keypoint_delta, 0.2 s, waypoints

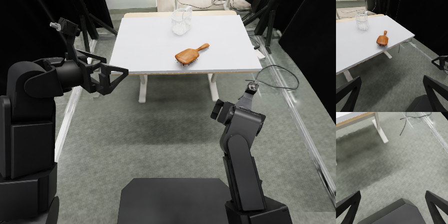R 222 465 246, 29 79 54, 89 -2 -45, 99. L -154 286 300, 64 42 64, 76 -19 -63, 99. Base. Camera 572, -2 87 49, 100 2 0

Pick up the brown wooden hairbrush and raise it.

R500498496502500500501500499 L500493499503498495507500498 B500500500
